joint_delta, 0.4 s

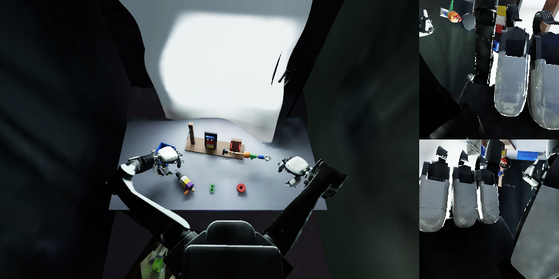R joints -99 -38 63 5 84 -27, 343 -306 120, -23 71 -66, -91 -41 -12, 56, tips 41 117 75, 45 35 81, 22 79 11, 36 77 -2, 48 77 -19. L joints 65 -54 84 37 -62 14, 375 268 61, -40 -47 -79, 75 -66 1, 40, tips 18 -106 82, 20 -40 83, 16 -73 18, 32 -72 8, 49 -71 -4. Camera -127 50 1248, 51 3 -86, 6 -100 0

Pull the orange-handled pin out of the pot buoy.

R500500500500500500504i500500500 L493468533524487468507t500500500i500500500
